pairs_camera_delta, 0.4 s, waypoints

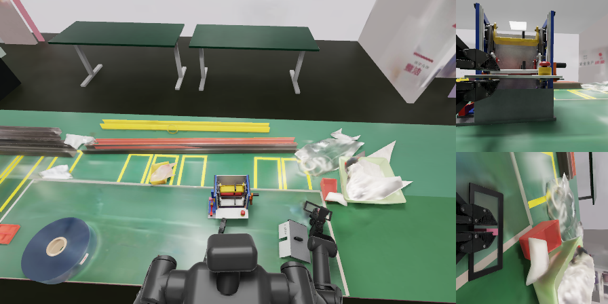R 585 381 1375, 40 -25 88, 88 36 -29, 11. L -22 400 1239, 25 -73 64, 0 66 75, 18. Camera 1324, 1 -64 -77

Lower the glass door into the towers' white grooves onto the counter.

R: position x=-2 y=-20 z=-25 rotation rx=-0.1 ry=-0.2 rz=-0.3 grip=-11 | L: position x=+0 y=+0 z=+0 rotation rx=+0.0 ry=+0.1 rz=+0.1 grip=+1
